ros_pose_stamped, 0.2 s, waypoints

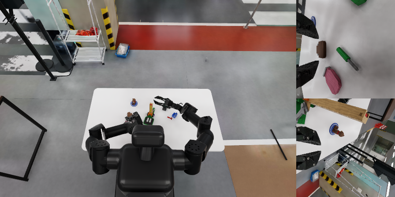R 615 -64 123, 52 79 -32, 81 -35 47, 17. L 503 161 22, 59 37 -72, -53 85 0, 59. Camera -189 -4 1384, 54 0 -84, 1 -100 1
right_pose: {position: {x: 0.6151, y: -0.0636, z: 0.1231}, orientation: {x: -0.592, y: -0.555, z: -0.568, w: 0.137}}
right_gripper: {position: 0.0166}
left_pose: {position: {x: 0.5035, y: 0.1608, z: 0.0220}, orientation: {x: -0.257, y: 0.891, z: 0.106, w: 0.360}}
left_gripper: {position: 0.0586}

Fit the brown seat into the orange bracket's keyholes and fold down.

right_pose: {position: {x: 0.6152, y: -0.0639, z: 0.1229}, orientation: {x: -0.591, y: -0.556, z: -0.568, w: 0.137}}
right_gripper: {position: 0.0161}
left_pose: {position: {x: 0.5057, y: 0.1627, z: 0.0152}, orientation: {x: -0.257, y: 0.891, z: 0.106, w: 0.359}}
left_gripper: {position: 0.0595}
